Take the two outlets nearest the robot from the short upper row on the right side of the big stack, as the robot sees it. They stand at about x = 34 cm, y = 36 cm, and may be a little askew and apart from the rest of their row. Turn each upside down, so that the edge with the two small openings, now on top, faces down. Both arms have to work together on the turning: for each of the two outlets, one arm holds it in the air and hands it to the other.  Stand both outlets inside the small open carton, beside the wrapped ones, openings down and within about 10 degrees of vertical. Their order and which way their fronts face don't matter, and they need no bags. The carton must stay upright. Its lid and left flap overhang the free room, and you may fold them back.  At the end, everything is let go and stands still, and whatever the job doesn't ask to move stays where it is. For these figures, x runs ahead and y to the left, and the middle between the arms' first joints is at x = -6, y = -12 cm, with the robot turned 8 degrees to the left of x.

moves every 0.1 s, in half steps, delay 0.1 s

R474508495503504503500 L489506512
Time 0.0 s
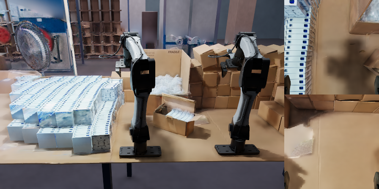C521 R625589553499588547600499505098 L484587548496587548600502506098

R449516490506508507500 L477514523
R425520484511512509500 L466522535498500499500
R422510483519518509500 L461526544
R426504488524524510500 L462524548
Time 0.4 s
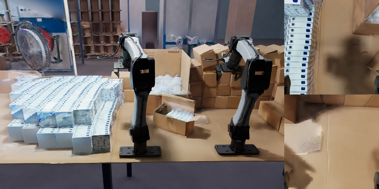C521 R614595549495589546600503507098 L480591551494589545600502509098

R453498497521524507500 L476512540504506499500
R455500502519528509500 L475510543504506499500
R451502502519530509500 L471512546504506499500
R432508494522526510500 L461514553504506499500
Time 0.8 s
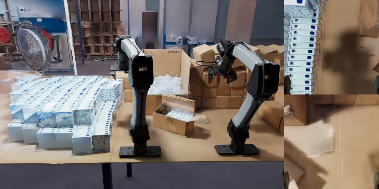C521 R603598547495586550600505501098 L475595556494590542600502509098

R454500499520526511500 L469504546508506498500
R459498501522530510500 L470498548510506499500
R451498504522530512500 L471496550510506499500
R432506496522528512500 L462500557508506500500
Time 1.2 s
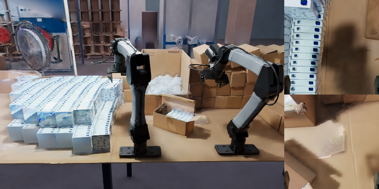C521 R592602544495584554600508496098 L469599561495591541600502509098

R452500501520526513500 L468500549508506500500
R455500504522530512500 L468504547508506498500
R449506504520532513500 L468502549508506498500
R431514499520528513500 L460504557508506500500
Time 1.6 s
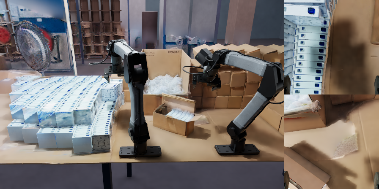C521 R582604541495580560599513491098 L464602567495592540600501509098

R449510504518526512500 L470502548508506500500
R452508505520528511500 L469506546506506498500
R447506503520528513500 L466504547506506498500
R430512497520526513500 L459506553506504498500
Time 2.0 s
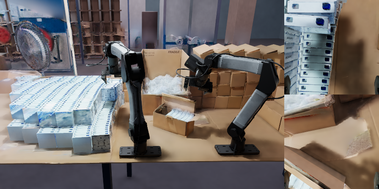C521 R571608539495577563597518485098 L459605573495592540600502509098

R449508502518524512500 L468508540505504496500
R449506502520526513500 L472510539503504497500
R444504501523526514500 L470506542506506498500
R428506496523524514500 L466508549506506498500
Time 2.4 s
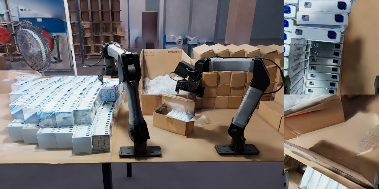C521 R560613537498574567596521480098 L453608579495592539599502510098

R444498501520522513500 L473510535503506497500
R427500500517522522500 L477510529503504495500
R420508496513520525500 L484506523503504495500
R410514492512518526500 L488502522503506495500
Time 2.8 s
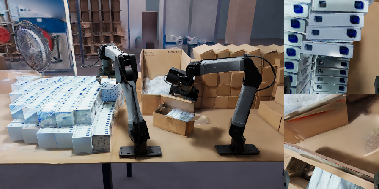C521 R554613536504567574594522475098 L448610584494592540599502510098

R419516492510516526500 L490506517501506496500
R435512498507514525500 L494506510498506494500
R447506503509514523500 L499506504498504494500
R458490499511510516500 L501502502500504494500
